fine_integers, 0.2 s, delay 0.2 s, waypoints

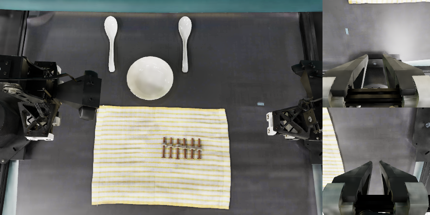R -31 -285 145, 0 2 -100, -3 -100 -2, 9. L 0 252 177, -1 7 -100, -100 -1 1, 22. Camera -162 6 797, 27 1 -96, 2 -100 -1
-3142,-28457,14550,-31218,442,-8,919,31,25184,17703,-22018,21852,877,2185

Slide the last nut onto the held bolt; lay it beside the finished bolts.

done
